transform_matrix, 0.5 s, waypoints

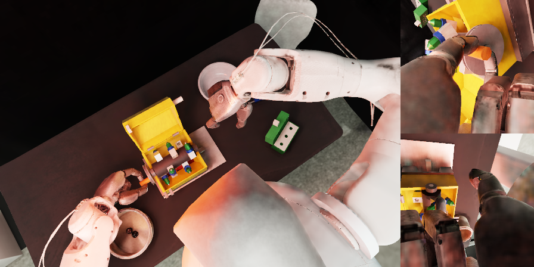R 337 -172 269, -14 -14 -98, -68 -71 19, 47, tips -58 -64 199, -55 -122 200, -28 -77 96, -8 -81 89, 10 -88 81. L 371 128 133, -30 -57 -76, 93 0 -37, 14, tips -49 81 192, -48 104 192, -29 79 95, -10 81 92, 9 87 81. Camera 188 45 1038, 22 -17 -96, -61 -79 0
right matrix: 0.725 -0.675 -0.136 0.337 -0.689 -0.712 -0.137 -0.172 -0.004 0.193 -0.981 0.269; gripper: 0.047; thumb: -0.058 -0.064 0.199; index: -0.055 -0.122 0.200; middle: -0.028 -0.077 0.096; ring: -0.008 -0.081 0.089; little: 0.010 -0.088 0.081
left matrix: -0.214 0.931 -0.297 0.371 0.819 0.005 -0.574 0.128 -0.532 -0.366 -0.763 0.133; gripper: 0.014; thumb: -0.049 0.081 0.192; index: -0.048 0.104 0.192; middle: -0.029 0.079 0.095; ring: -0.010 0.081 0.092; little: 0.009 0.087 0.081

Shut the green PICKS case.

right matrix: 0.537 -0.797 -0.277 0.323 -0.843 -0.488 -0.229 -0.272 0.047 0.356 -0.933 0.173; gripper: 0.050
left matrix: -0.217 0.932 -0.291 0.371 0.816 0.010 -0.577 0.127 -0.535 -0.363 -0.763 0.133; gripper: 0.000
